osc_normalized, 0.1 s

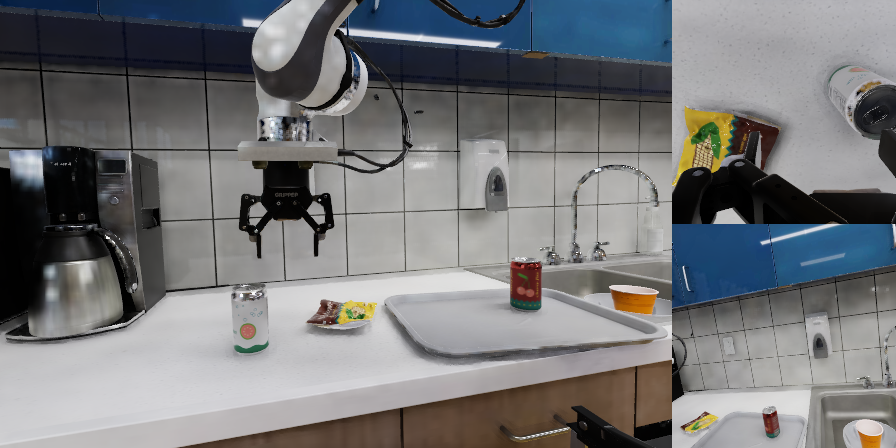R 467 388 150, 0 1 -100, 11 99 2, 88. Camera -71 427 234, 97 -22 -6, -22 -97 -3

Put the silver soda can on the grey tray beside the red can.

[-0.001, 0.039, -0.003, 0.000, 0.000, 0.000, -0.99]
